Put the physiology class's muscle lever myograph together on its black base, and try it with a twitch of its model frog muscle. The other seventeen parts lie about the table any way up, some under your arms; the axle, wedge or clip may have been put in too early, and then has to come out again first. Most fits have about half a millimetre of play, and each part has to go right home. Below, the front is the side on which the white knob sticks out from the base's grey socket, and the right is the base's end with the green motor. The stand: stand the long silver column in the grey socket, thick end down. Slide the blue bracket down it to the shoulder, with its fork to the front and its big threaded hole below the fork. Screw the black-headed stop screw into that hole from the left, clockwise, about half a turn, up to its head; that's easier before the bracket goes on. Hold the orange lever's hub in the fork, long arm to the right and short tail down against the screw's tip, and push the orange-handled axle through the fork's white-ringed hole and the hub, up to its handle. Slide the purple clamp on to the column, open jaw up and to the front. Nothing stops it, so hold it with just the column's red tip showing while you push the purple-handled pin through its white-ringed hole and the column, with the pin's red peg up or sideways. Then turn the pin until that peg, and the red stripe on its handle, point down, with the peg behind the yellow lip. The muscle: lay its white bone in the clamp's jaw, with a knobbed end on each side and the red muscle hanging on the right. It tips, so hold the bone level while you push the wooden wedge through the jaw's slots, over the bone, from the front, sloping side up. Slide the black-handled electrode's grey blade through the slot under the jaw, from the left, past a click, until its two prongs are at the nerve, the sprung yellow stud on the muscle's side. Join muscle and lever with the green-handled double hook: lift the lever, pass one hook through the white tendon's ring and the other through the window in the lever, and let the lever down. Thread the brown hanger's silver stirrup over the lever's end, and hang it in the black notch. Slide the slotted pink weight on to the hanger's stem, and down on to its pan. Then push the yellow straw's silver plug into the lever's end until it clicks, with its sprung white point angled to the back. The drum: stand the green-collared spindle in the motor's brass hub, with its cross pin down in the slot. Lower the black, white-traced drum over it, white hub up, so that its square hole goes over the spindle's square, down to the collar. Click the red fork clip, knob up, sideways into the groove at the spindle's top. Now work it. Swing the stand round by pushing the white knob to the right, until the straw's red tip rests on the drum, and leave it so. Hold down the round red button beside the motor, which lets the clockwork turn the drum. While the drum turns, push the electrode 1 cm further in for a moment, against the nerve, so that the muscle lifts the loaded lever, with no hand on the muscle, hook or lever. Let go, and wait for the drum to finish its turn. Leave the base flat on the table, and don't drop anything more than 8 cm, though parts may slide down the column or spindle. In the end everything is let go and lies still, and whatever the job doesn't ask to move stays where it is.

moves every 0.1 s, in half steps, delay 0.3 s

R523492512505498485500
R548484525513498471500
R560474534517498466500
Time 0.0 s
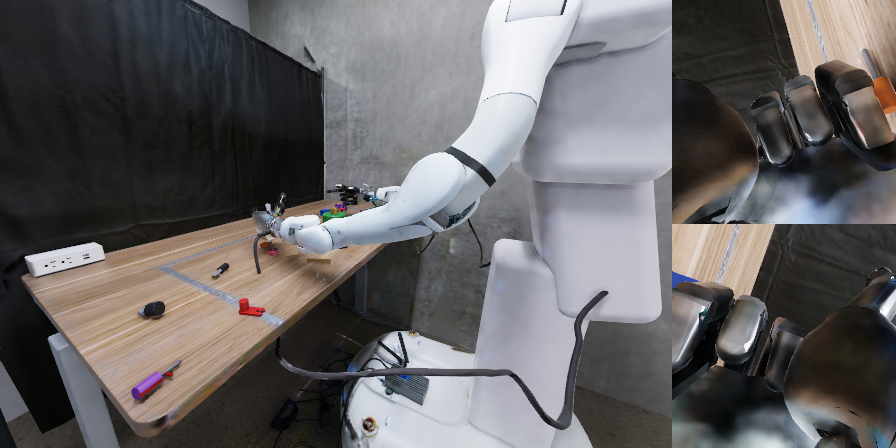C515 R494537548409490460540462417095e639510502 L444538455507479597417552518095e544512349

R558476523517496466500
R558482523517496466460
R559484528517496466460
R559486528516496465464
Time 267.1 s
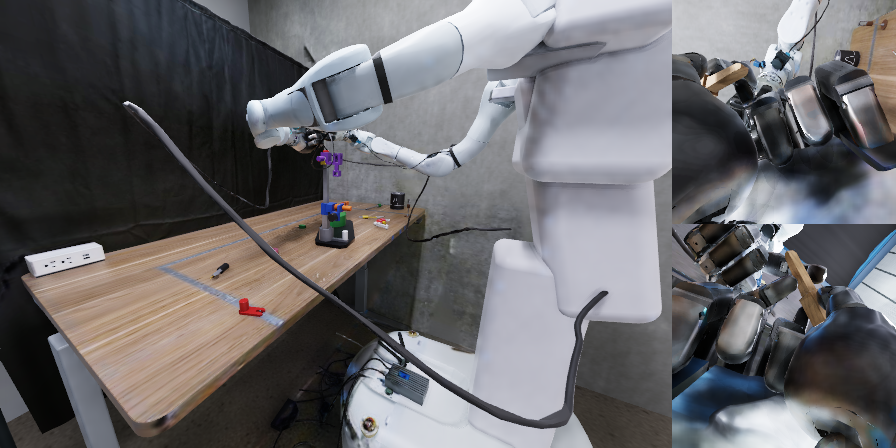C515 R489462483493486401600496493013e606504502 L490467478584457534500562579009e506474355

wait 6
R500500500500500500520
R500500500500500500520
R500500500500500500515
hold
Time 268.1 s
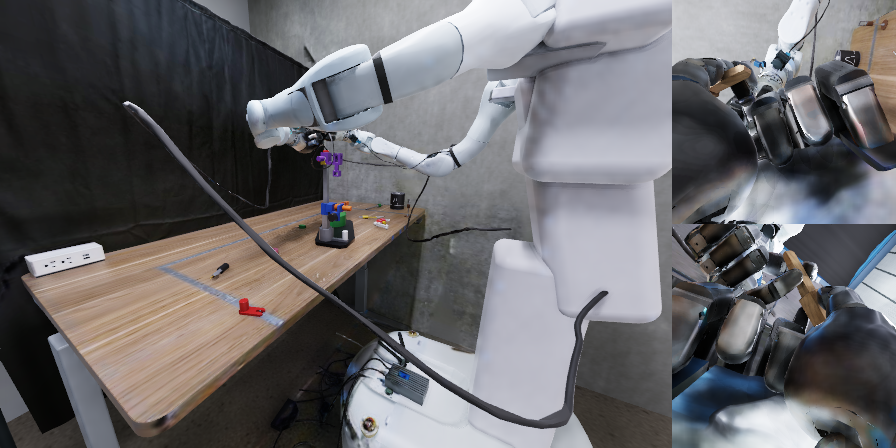C515 R489462483493486401600496493014e606504502 L490467478584457534500562579007e506474355

R500504516
R503506536
R504506542
R504504537
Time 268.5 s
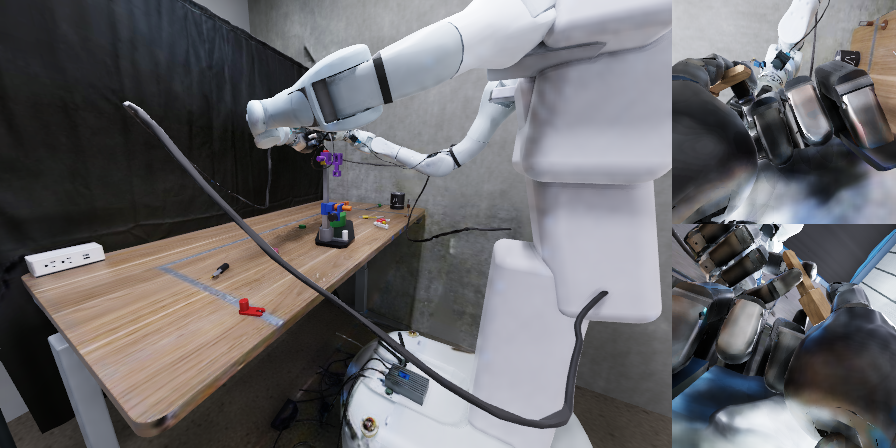C515 R489462484493486401600495494028e606503503 L490467478584457534500562579007e506474355

R503502528
R500502516
R501502513e503488517
R503502512e504488519
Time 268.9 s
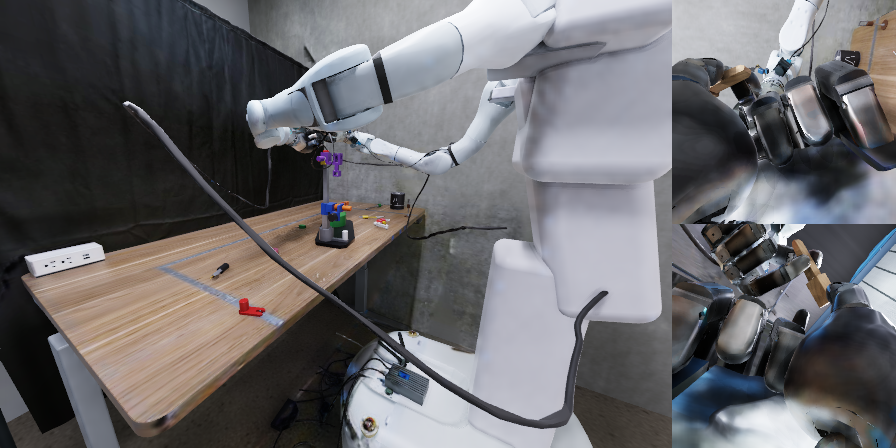C515 R490463491493486401600495493028e605501505 L490467478584457534500562579007e506474355

R501504513
R499504510
R500504512
R501504513
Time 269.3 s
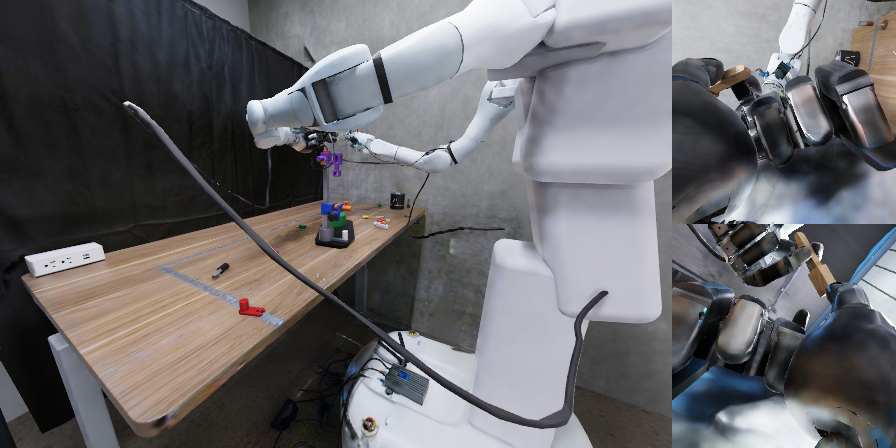C515 R490463494492486401600496493028e605499508 L490467478584457534500562579007e506474355

R502502508
Re503494510
hold
R501504497
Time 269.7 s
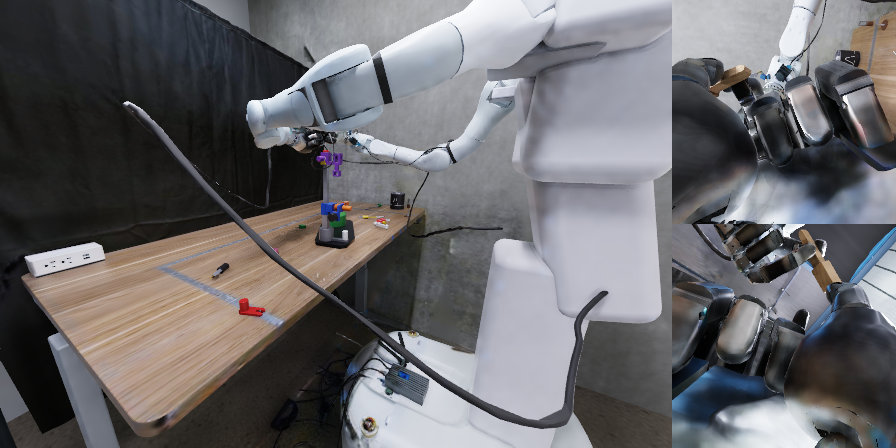C515 R490463496492486401600495493028e605498509 L490467478584457534500562579007e506474355

R500504496
hold
hold
L485526498496492509496
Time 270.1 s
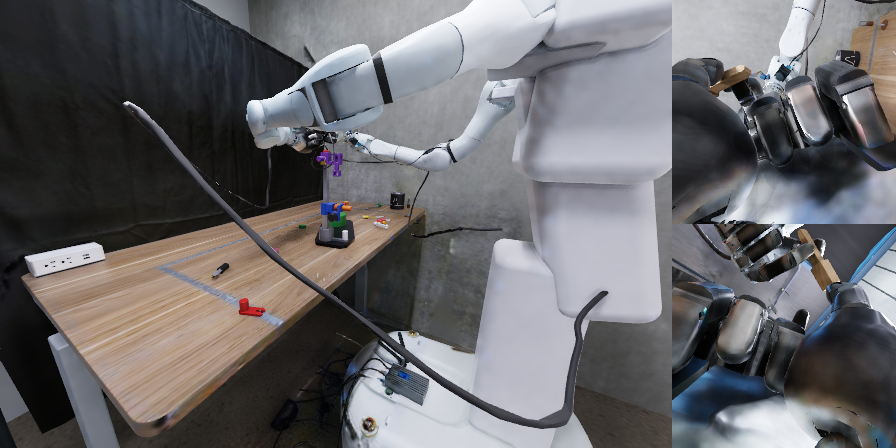C515 R490463496493486401600496493028e605498509 L490467478584457534500562579007e506474354

L469550495494482517496
L471548494493484516496
L475548489493486516496
L469552488493482520496
L471550487493484516496
L475546485493486516496
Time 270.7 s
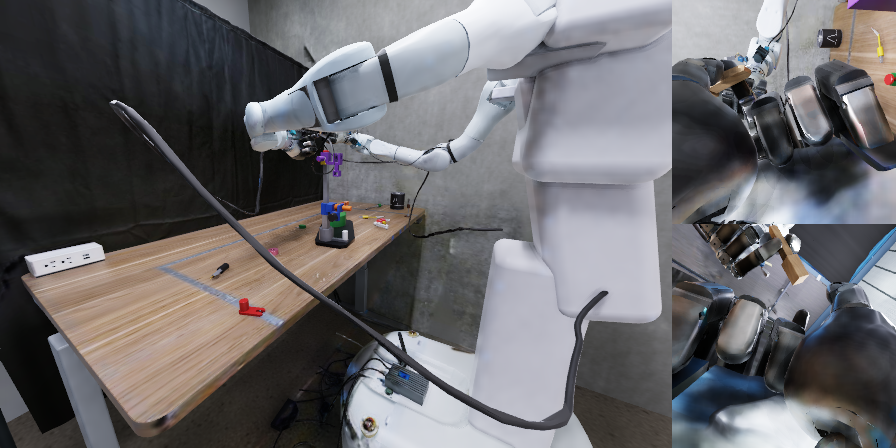C515 R490463496493486401600496493028e605498509 L484476477584469544484564575007e507475351

L471550483493484520496
L473546481494486517496
L476546479494486517496
L472550473492484521496
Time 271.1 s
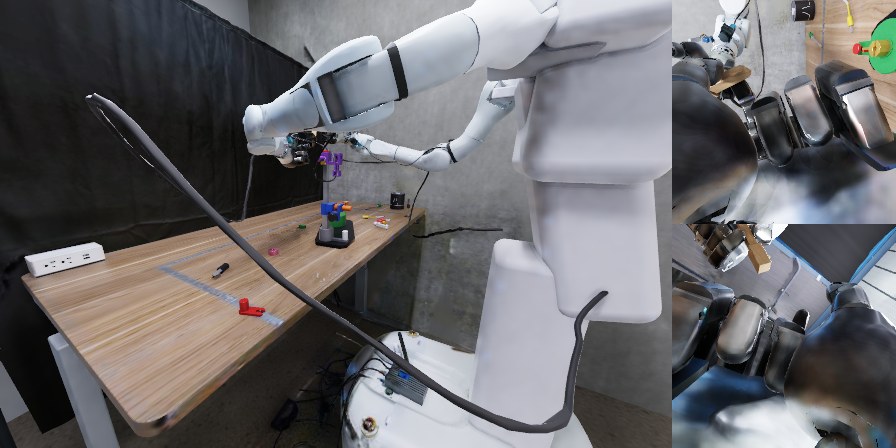C515 R490463496493486401600496493028e606498509 L477487473581483556466565568007e509475345

L475548473492486519496
L477544474492488519496
L476548468492488521496
L476546468492490519496
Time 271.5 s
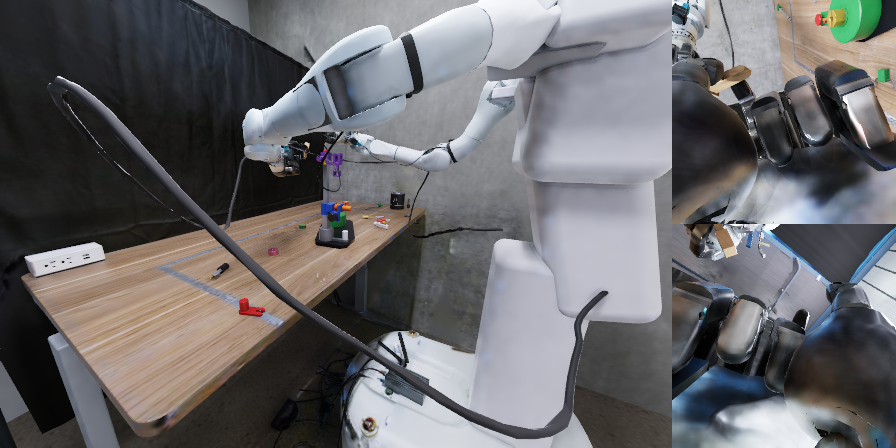C515 R490463496493486401600496493028e606498509 L471497468576497565451563561007e512475339

L480546467492490519496
L478550464492488521496
L482548462491490520496
L486546462491492520496
